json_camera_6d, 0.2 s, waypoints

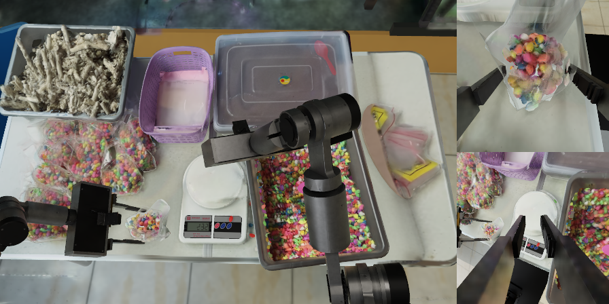R 5 7 796, -26 12 96, 95 -16 28, 18. L -222 187 955, 70 24 67, 3 93 -37, 74. Camera 964, -8 -36 -93
{"right": {"position": [0.005, 0.007, 0.796], "rotation": [-0.186, -0.980, 0.075, 0.947, -0.158, 0.281], "gripper": 0.018}, "left": {"position": [-0.222, 0.187, 0.955], "rotation": [0.710, -0.277, -0.648, 0.029, 0.930, -0.366], "gripper": 0.074}}

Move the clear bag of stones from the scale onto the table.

{"right": {"position": [0.005, 0.010, 0.797], "rotation": [-0.181, -0.980, 0.079, 0.947, -0.152, 0.282], "gripper": 0.017}, "left": {"position": [-0.221, 0.188, 0.957], "rotation": [0.709, -0.276, -0.649, 0.027, 0.930, -0.367], "gripper": 0.034}}
